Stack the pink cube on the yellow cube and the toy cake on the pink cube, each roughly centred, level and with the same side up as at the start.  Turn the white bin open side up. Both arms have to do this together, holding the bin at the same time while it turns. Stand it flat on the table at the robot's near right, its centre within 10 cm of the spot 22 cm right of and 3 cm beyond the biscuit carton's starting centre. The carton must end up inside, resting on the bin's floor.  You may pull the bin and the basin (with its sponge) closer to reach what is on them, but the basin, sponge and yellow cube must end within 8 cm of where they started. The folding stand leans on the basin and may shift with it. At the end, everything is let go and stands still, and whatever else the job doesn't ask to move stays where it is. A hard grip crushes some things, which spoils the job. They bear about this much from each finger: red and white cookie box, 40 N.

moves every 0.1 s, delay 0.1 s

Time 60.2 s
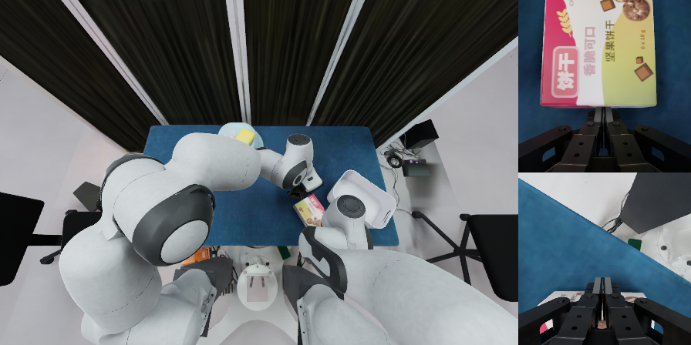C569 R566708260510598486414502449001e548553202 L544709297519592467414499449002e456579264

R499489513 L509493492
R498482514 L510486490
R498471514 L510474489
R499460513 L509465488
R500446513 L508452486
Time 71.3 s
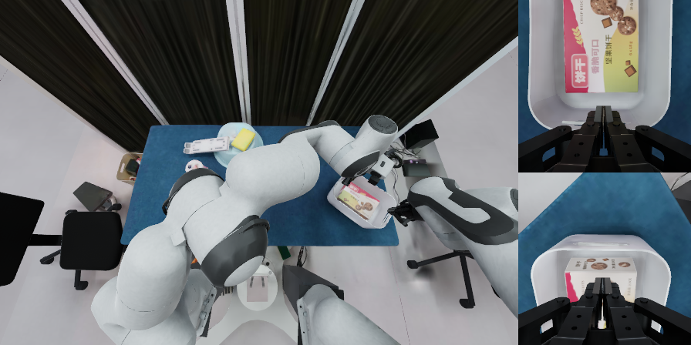C569 R624685278486598512437500422001e567553203 L587685308515598488437500422002e479589258

hold
hold
hold
hold
R502494498500499500540 L498494502500499501540
R504488497500499500540 L497488504500499501540
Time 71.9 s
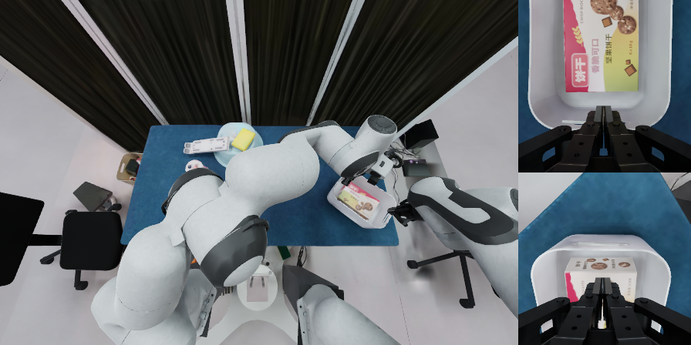C569 R624685278486598512437500422003e567553203 L587685308515598488437500422003e478588258

R509472494500500500540 L492472507500500501540
R513457491501500500540 L487459510499500501540
R517444490501500500540 L483446512499500501540
R519436489501500500540 L481438514499500501540
R518438489501500500540 L483440512499500501540
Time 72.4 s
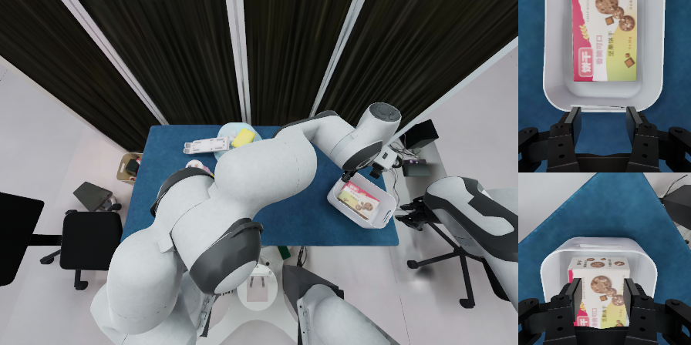C569 R628671275485598511438500422046e562553196 L583672312516598489438501422050e475583256

R516444491501500500539 L485445510499501502535
R511464495501500500531 L492465504498501502526
R507481499500500501523 L497482501498501501517
R503494502499500501514 L501496499498501501508
R502500503499500501506 L502502498
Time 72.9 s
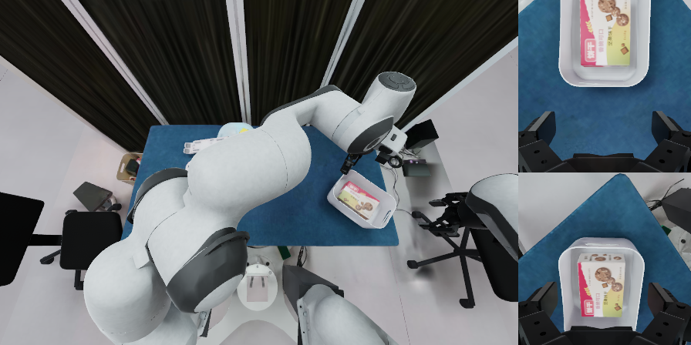C569 R631657271486598513437501422085e557553189 L578657315516598490438502422085e471578253

R503501504 L502503498
R503501505 L502502498
R503501505 L502502498
R503501505 L502502498
R503501505 L502502498
R503501505 L503502498
R503501504 L503502499
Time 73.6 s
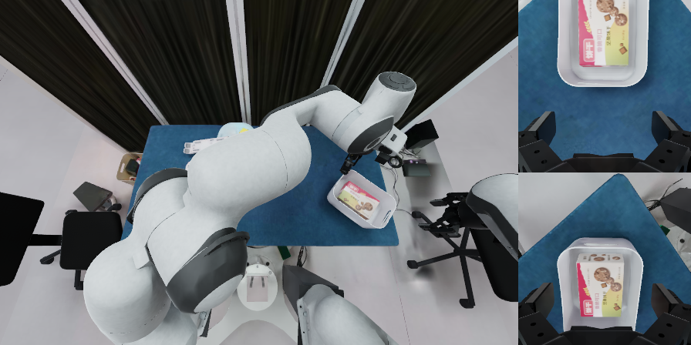C569 R632657271486598513437501423085e557553189 L578657315515598489437501422085e471578253

R502501504 L504501501
R501500503 L504501502
R500500502 L504501503
L504500503
L504500503
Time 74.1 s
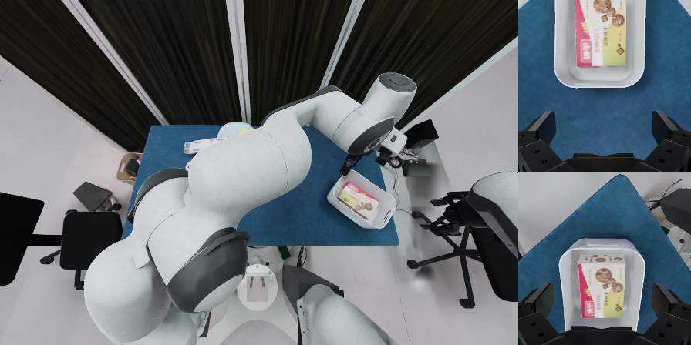C569 R632657272486598512437500422085e558552190 L578658314515598489437500422085e471578253

L504500503
L504500503
L504500503
L504500503
L503500503
L502501502
hold
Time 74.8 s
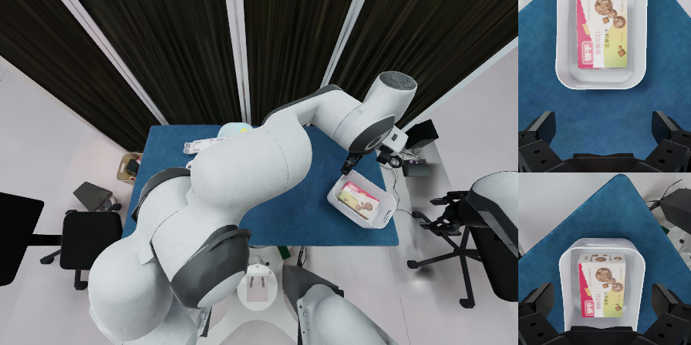C569 R632657272485598512437500422085e558552190 L579658315515598488437500422085e472579254

hold
hold
hold
hold
hold
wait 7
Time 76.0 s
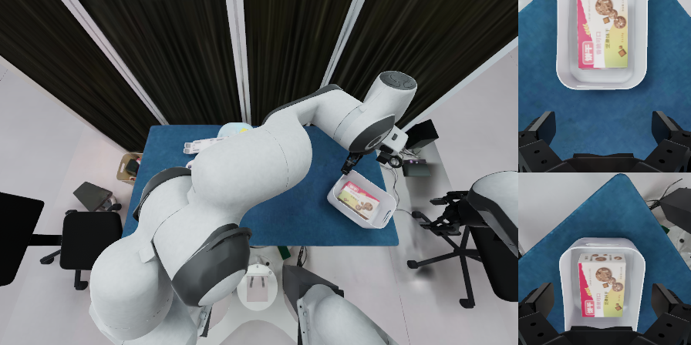C569 R632657272485598512437500422085e558552190 L579658315515598488437500423085e472580255

hold
hold
hold
hold
hold
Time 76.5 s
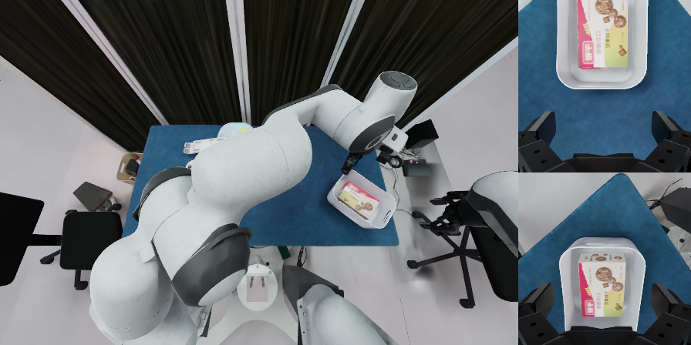C569 R632657272485598512437500422085e558552190 L579658315515598488437500423085e472580255

done
